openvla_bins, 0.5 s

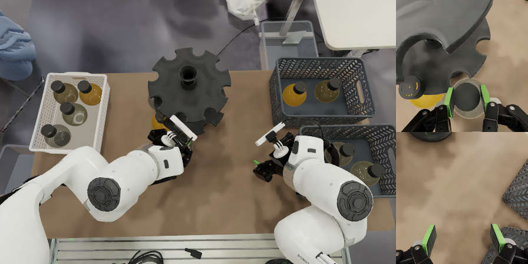R 213 67 773, -19 -16 97, 78 -63 5, 85. L -53 22 777, 37 -28 89, 78 61 -14, 41. Camera 862, 0 -32 -95

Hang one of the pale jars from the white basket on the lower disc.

128 128 128 128 128 128 254 132 110 134 129 127 125 93
